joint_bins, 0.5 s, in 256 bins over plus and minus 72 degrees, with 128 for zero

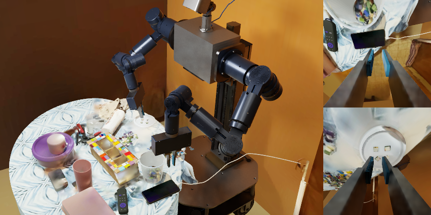R joints 142 -77 21 106 68 -100 -49, 258 -184 56, -17 18 -97, -73 -69 0, 17. L joints -139 -73 144 -105 -53 116 34, 419 318 163, 0 0 -100, -98 18 0, 17. Camera 1127 1303 1279, -46 -69 -56, -83 56 0

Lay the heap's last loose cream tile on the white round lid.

135 144 156 143 151 105 126 45 128 128 128 128 128 128 128 45
